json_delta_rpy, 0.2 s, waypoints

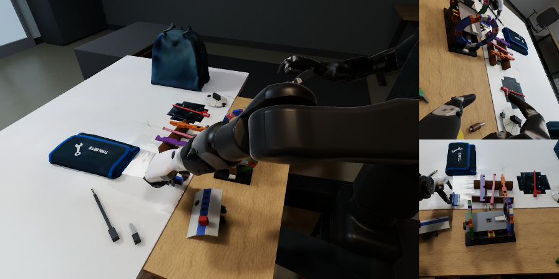R 361 -260 180, 58 67 -45, 71 -16 68, 42, tips 9 86 177, 9 148 190, -6 89 119, -24 94 123, -44 99 121. L 588 199 38, 1 -25 -97, 100 5 0, 76, tips -14 83 177, -13 178 178, 3 103 116, 23 104 115, 41 111 118. Camera 312 608 570, 28 -72 -63, -93 -36 0

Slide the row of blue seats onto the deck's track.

{"right": {"position": {"x": 0.0, "y": 0.1, "z": -0.2}, "rotation": {"roll": 0.0, "pitch": 0.0, "yaw": 0.1}, "grip": 0.54, "index": {"index_x": 0.0, "index_y": -0.6, "index_z": -0.1}, "ring": {"ring_x": 0.0, "ring_y": 0.0, "ring_z": -0.1}}, "left": {"position": {"x": 4.3, "y": -3.7, "z": -2.7}, "rotation": {"roll": 0.1, "pitch": -0.3, "yaw": -0.3}, "grip": 0.91, "thumb": {"thumb_x": 0.0, "thumb_y": 0.7, "thumb_z": 0.0}}}
